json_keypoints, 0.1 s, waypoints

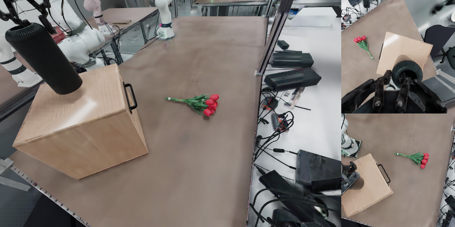R 315 -293 544, 1 3 -100, -48 -88 -4, 23. Camera 844 -541 652, -36 56 -74, 90 41 -12
{"arm": {"points": [313.3, -297.2, 664.1, 325.0, -274.2, 544.9, 304.4, -311.9, 543.4]}}

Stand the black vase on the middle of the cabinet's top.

{"arm": {"points": [315.8, -297.1, 635.1, 321.8, -285.6, 515.4, 312.2, -303.6, 514.9]}}
